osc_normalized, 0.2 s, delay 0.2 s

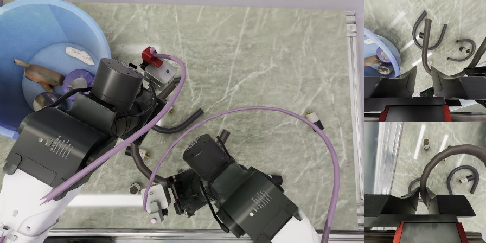R 219 0 159, -20 53 -83, 94 34 -1, 20. L 363 115 209, 34 -22 -91, -56 -83 -1, 43. Camera 307 29 701, 10 -3 -99, 2 -100 3

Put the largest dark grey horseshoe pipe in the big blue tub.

[0.000, 0.000, 0.000, 0.000, 0.000, 0.000, 1.00, 0.008, -0.007, -0.118, -0.010, -0.002, 0.015, 0.01]
